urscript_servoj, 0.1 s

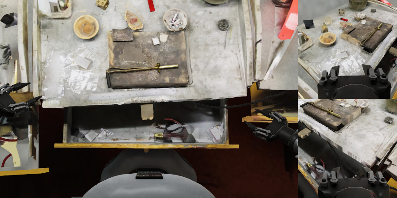R joints -147 32 92 121 44 -16 -44, 288 -354 89, 49 48 -73, 69 -72 -1, 57. L joints 149 -26 -108 -114 -55 19 48, 356 368 184, 51 -56 -65, -72 -70 4, 58. Camera 167 1 1112, 17 0 -98, 0 -100 0
servoj([-2.5646, 0.5596, 1.5971, 2.1041, 0.7766, -0.2724, -0.7745]) # right
rq_move(92) # right
servoj([2.6090, -0.4531, -1.8802, -1.9904, -0.9628, 0.3317, 0.8456]) # left
rq_move(90) # left

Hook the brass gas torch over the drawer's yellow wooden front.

servoj([-2.5663, 0.5319, 1.5701, 2.0929, 0.7727, -0.2657, -0.7652]) # right
rq_move(117) # right
servoj([2.6125, -0.4237, -1.8726, -1.9751, -0.9579, 0.3240, 0.8536]) # left
rq_move(117) # left
